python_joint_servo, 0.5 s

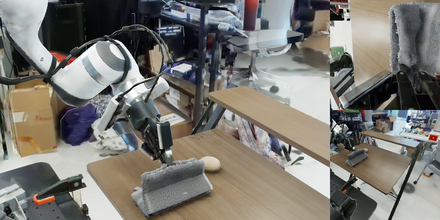R joints 67 65 -42 -97 -7 125 34, 563 133 83, 7 -78 -63, -8 62 -78, 11. Camera 142 -596 592, 45 80 -40, 87 -49 0
arm.servo_j([1.167, 1.140, -0.738, -1.698, -0.119, 2.177, 0.596])
arm.gripper.move(0.011)

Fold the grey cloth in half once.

arm.servo_j([1.147, 1.242, -0.716, -1.564, -0.105, 2.109, 0.637])
arm.gripper.move(0.000)
